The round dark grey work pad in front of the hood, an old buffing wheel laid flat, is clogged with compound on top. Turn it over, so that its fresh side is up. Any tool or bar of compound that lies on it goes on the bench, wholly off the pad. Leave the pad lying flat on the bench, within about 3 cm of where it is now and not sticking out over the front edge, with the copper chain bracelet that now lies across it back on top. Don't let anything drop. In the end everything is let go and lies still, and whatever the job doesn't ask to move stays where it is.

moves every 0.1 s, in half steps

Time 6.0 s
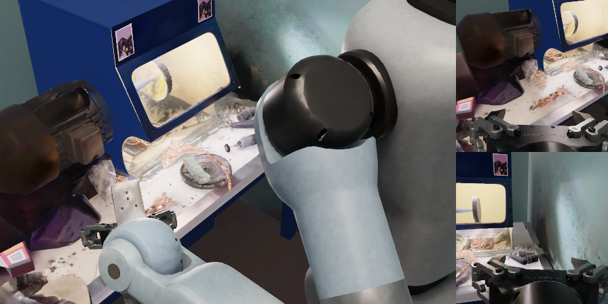C538 R557684533440527575578500562104e655661402 L458683435477555580596499528104e545649319

L503502505
L504504509497500499500
L508506521495498498500e466488481
L510506531495498498500e454488478
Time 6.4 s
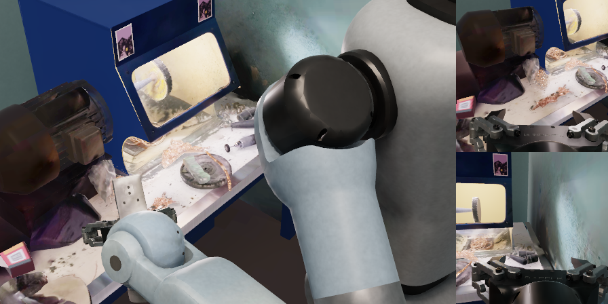C538 R557684533440527575578500562104e655661402 L458685438476558578595499530104e540648317

L522512541491498495494
L522514547491496495494
L522506556492498497492e348440446
L529518546489500496495e323428454
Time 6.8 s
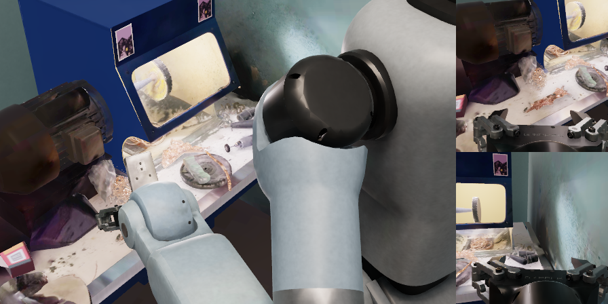C538 R557684533440527575578500562104e655661402 L461687447474563574594498535097e520643312

L529522542488502497494
L528520544488500494500
L523512549491498495495e365486538
L523510549492500497500
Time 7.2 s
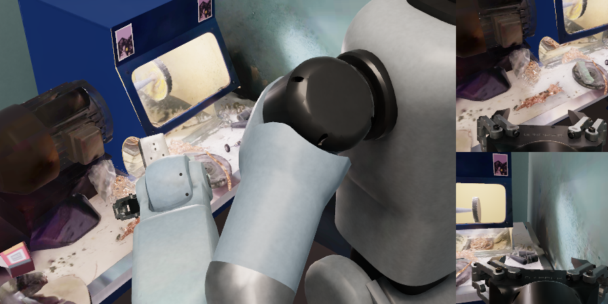C538 R557684533440527575578500562104e655661402 L465691456475569568593497537091e491638315

L522512551490500498494
L519514553489496496495e394514579
L520514557489498496493e403518590
L521514559490498498495
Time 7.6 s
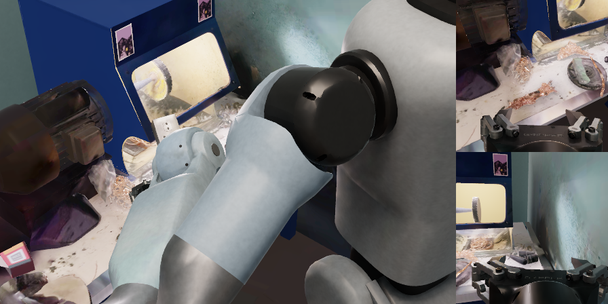C538 R557684533440527575578500562104e655661402 L470695465476576561592497540085e473642332

L520514566489496496493
L525516570488496494495e442540621
L524516577487496495491e454542635
L527520585486494493493
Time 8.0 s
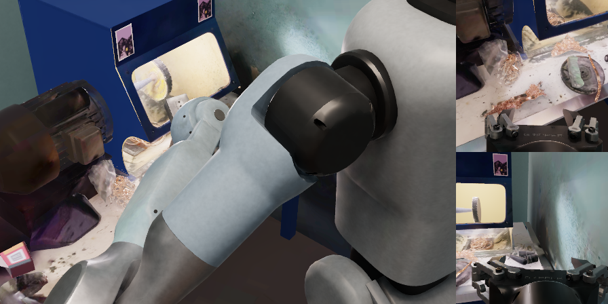C538 R557684533440527575578500562104e655661402 L475699478477583551590497544076e464651356

L530522594484492494489
L531526598481492493492e502540663
L530528601481492493489e494510660
L527528598481492493493
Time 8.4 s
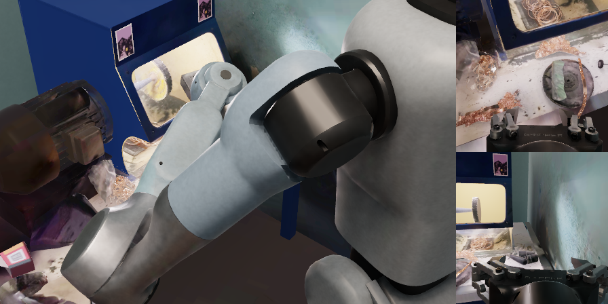C538 R557684533440527575578500562104e655661402 L483705497480590538587498550064e463657387

L521524581484492494492
L508516567487492500495e471440611
L506512546491496500495e482454575
L502506532494498501500
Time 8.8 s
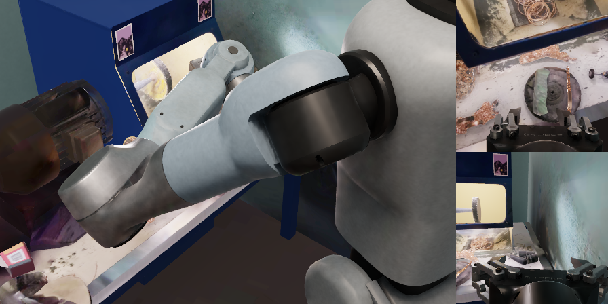C538 R557684533440527575578500562104e655661402 L486708509481593530585500553057e459649407

L500506513
L500502504e495490509
Le491490500
hold
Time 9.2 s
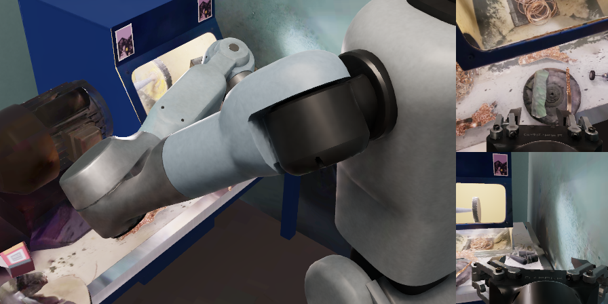C538 R557684533440527575578500562104e655661402 L486709510481594529584501554057e459647410

hold
hold
L497506508
L493514514
L486528527e489474519
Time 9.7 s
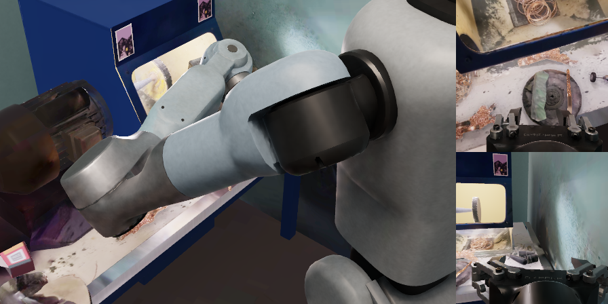C538 R557684533440527575578500562104e655661402 L486711512482594529584500554057e459647411

L482540533e485468525
L477540526
L482540518
L494530510e491478513
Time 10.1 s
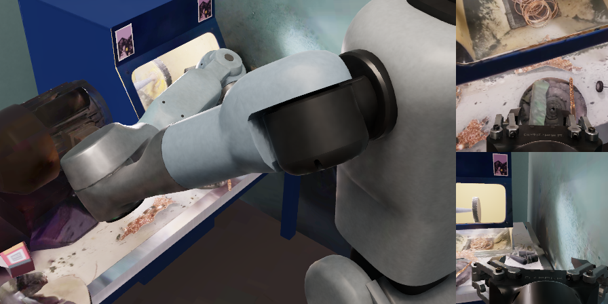C538 R557684533440527575578500562104e655661402 L483719517481594529584500554057e458643414

L495522504e485468514
L493506503
L494502501
L499500498500500500460
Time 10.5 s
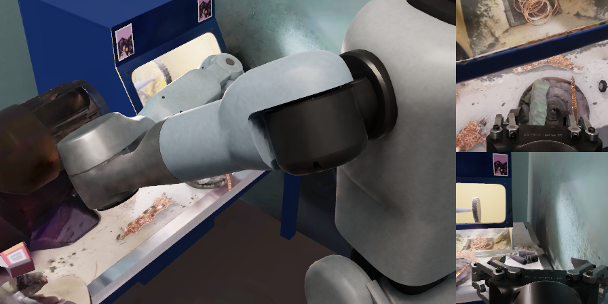C538 R557684533440527575578500562104e655661402 L483720518481594529584501554051e456640416

L498500501500500500460
L500500500500500500469e491482504
L500500500500500500488e491482504
L497500499500502500488
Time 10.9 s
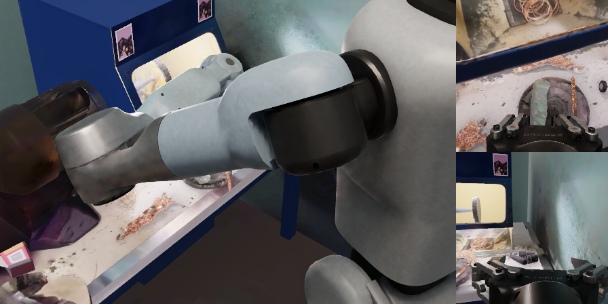C538 R557684533440527575578500562104e655661402 L483720518481594529584500554028e455638417

L500500500500500500488
hold
hold
hold
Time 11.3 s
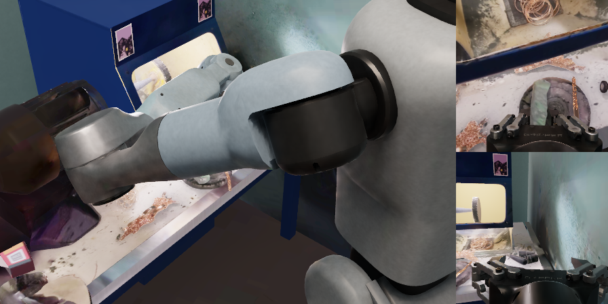C538 R557684533440527575578500562104e655661402 L482720518481594529584501554028e455638417

L500494500
L500486500
L498472496500504500490
L497464495502508499490e474456497
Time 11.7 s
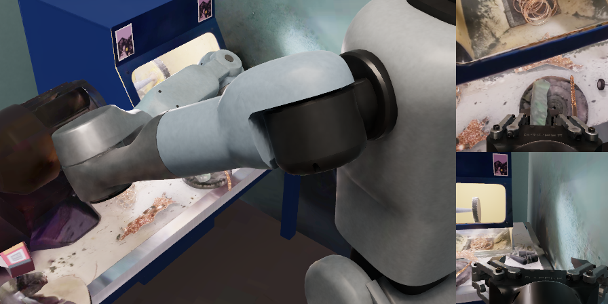C538 R557684533440527575578500562104e655661402 L483718517482594529585500552028e453636416

L493464486502518499490e461442483
L490466474501528502490
L488482457501538502490
L490492452501546502490
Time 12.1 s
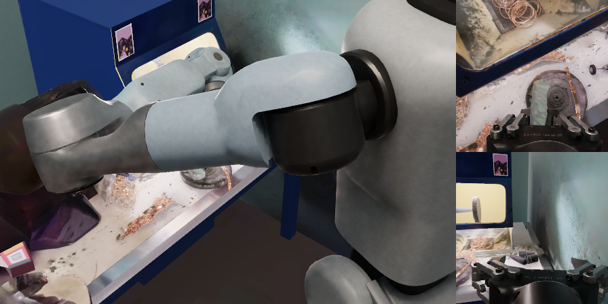C538 R557684533440527575578500562104e655661402 L481713510489594533595500531028e446626409

L488500442500548500490e460440439
L489500445500548500490e459406455
L481498442499548503490
L481498442499550503490
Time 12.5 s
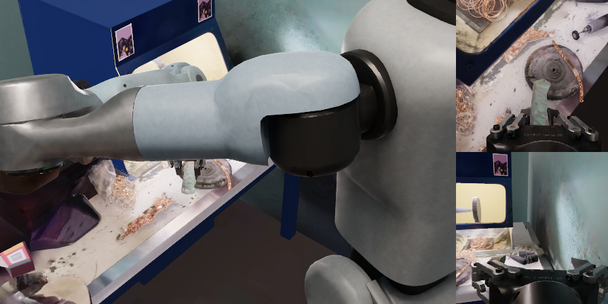C538 R557684533440527575578500562104e655661402 L480713499503594535600499495028e439610399

L482502444499548503490e483412473
L482504444499544503490
L486514456500536500490
L490524465500526500490
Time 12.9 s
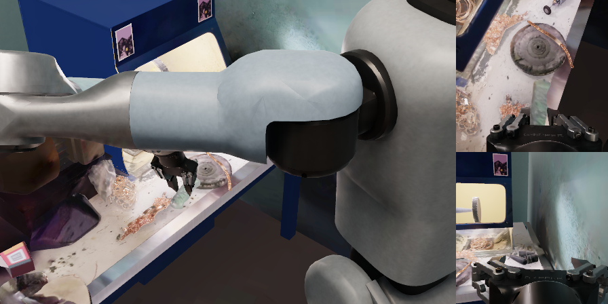C538 R557684533440527575578500562104e655661402 L478715490512594533594500465028e437599394

L492534479498516501490e501474517
L492538488498508501490e504476531
L492532497
L493528499
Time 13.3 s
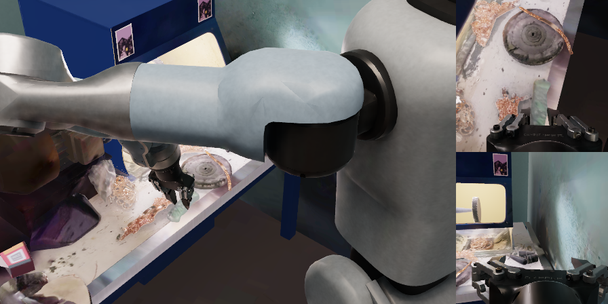C538 R557684533440527575578500562104e655661402 L477722488514594532592500460028e437597398

L498518501
L499510498e505476524
Le504474522
L492498502
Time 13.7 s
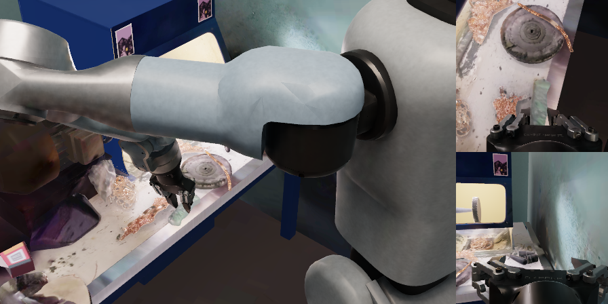C538 R557684533440527575578500562104e655661402 L477724487514594531591500459028e438595401

L496500502500498500517
L497500504502498499517
L497500504502500499514e503486512
Le503486512
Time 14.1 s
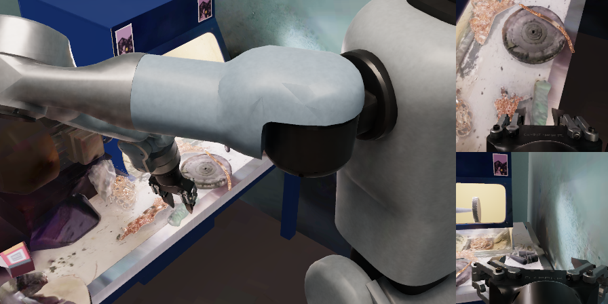C538 R557684533440527575578500562104e655661402 L477724488514594532592500460043e438594402

hold
hold
hold
hold
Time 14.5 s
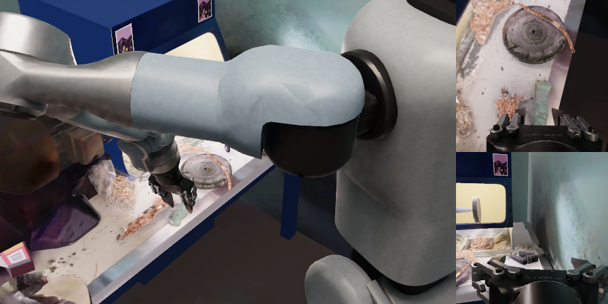C538 R557684533440527575578500562104e655661402 L477724488514594532592500460043e438593402

hold
hold
L499490498
L499484494
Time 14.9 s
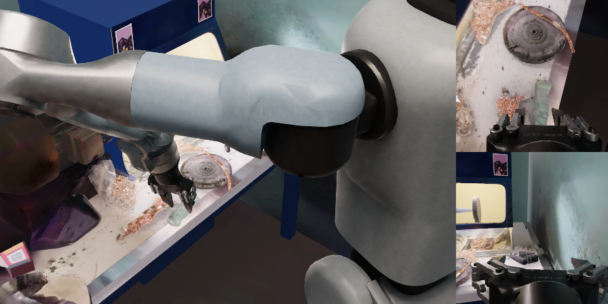C538 R557684533440527575578500562104e655661402 L476723487514594532592500460043e438592402

L499470494501496502500
L499462494501492502500e501464493
L507460510504484500508e503466501
L509464520505478502508
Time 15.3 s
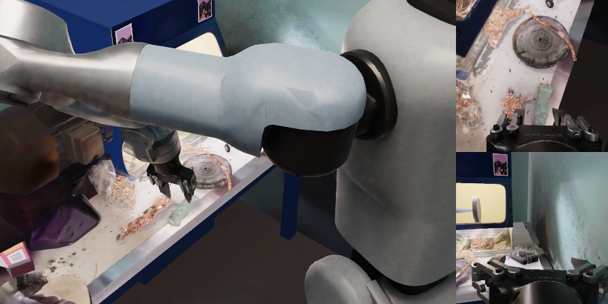C538 R557684533440527575578500562104e655661402 L476716488510593535595501469047e438588401

L522478532504468500516
L530484544507460501512
L537492549509458500518
L539494550508456498513e512530554
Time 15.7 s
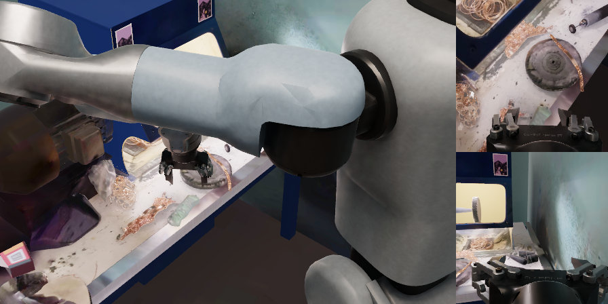C538 R557684533440527575578500562104e655661402 L479713496499592540600503496063e439591405

L537492553509454500519e518536562
L535492554510452502514
L537494553509452500520
L535494554509452500514
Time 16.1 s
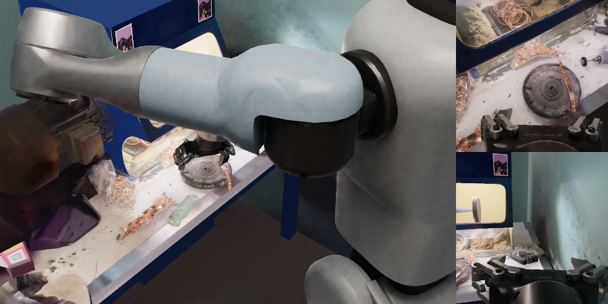C538 R557684533440527575578500562104e655661402 L486711508481588543593502536088e444600420

L529494551509458500516
L527496543506464499510e533550551
L516498528504474500509e524538531
L513500518502484499505
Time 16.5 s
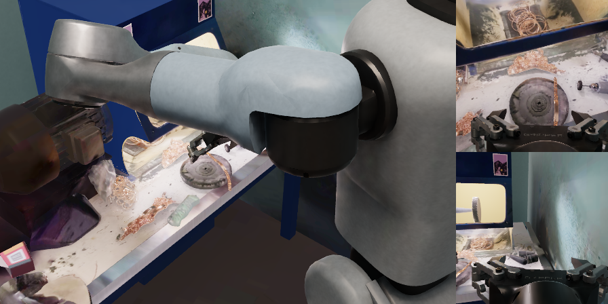C538 R557684533440527575578500562104e655661402 L491710516471586542583500556102e450607430

L503502505500492500500
hold
hold
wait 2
L493506508
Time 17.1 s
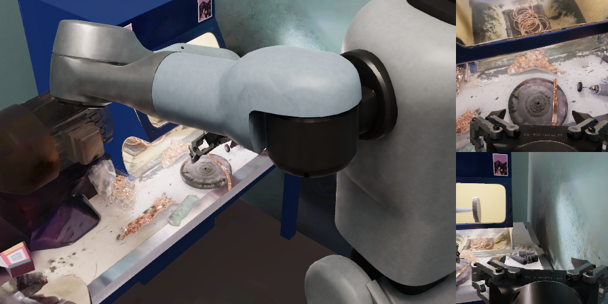C538 R557684533440527575578500562104e655661402 L491710517470586541581500558103e452608432

L488512517
L476524538
L465534552
L457540554
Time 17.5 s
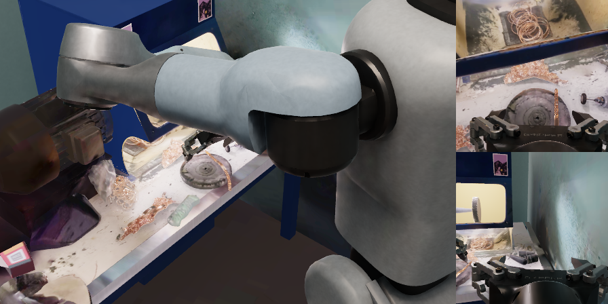C538 R557684533440527575578500562104e655661402 L486716525471586541582500558103e453610433

L458544551
L469544537e515538508
L476542525e512540503
L497534508
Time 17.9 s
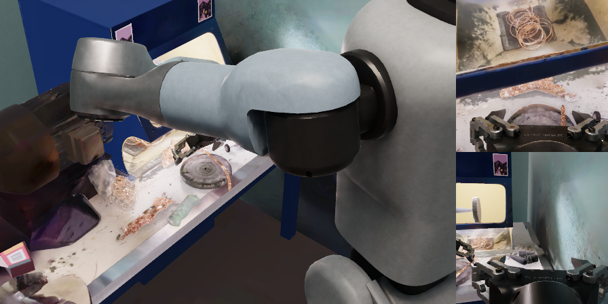C538 R557684533440527575578500562104e655661402 L480724531470586541581501558103e456616435

L504524500
L519512489
L527504478
L535502472
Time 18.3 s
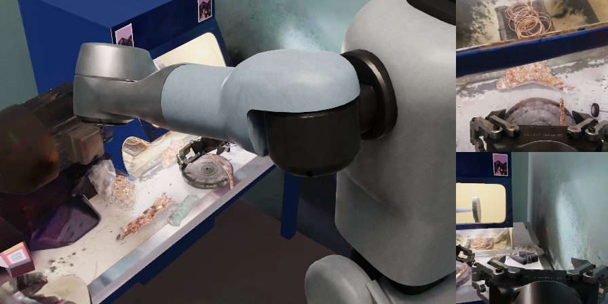C538 R557684533440527575578500562104e655661402 L484726529470586541581500559103e457618435

L536502469
L536504468
L537504467e498520487
L531504472e498520487
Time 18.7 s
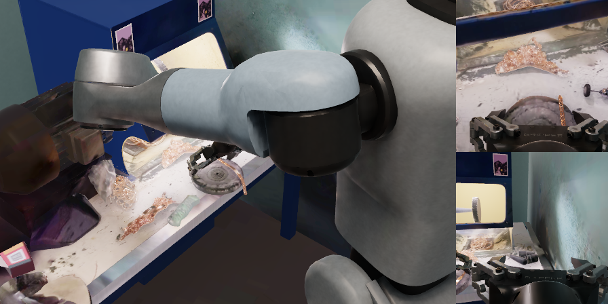C538 R557684533440527575578500562104e655661402 L490725524470586541581501558104e457620434

L526504476
L515492486
L507482492
L512464492499502498490
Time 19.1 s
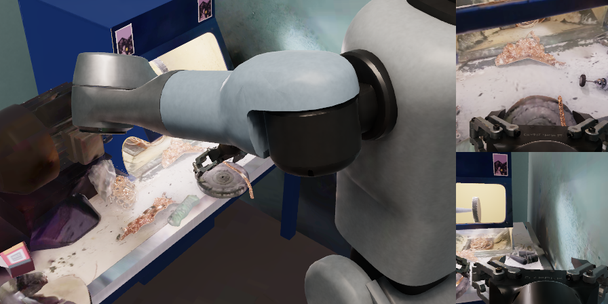C538 R557684533440527575578500562104e655661402 L493724521470586541581501558103e456620433

L520450491496504497490
L540452481496506495465
L554460474493508494470
L561470466492510493460
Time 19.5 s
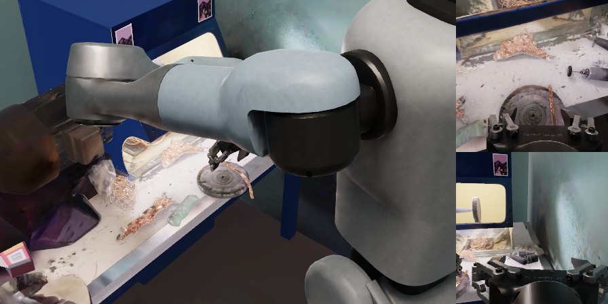C538 R557684533440527575578500562104e655661402 L500716516475589537583501555067e455616433

L561470469493510494467e502494504
L548480475494508496467
L535486485496506497480
L516494492499502498490
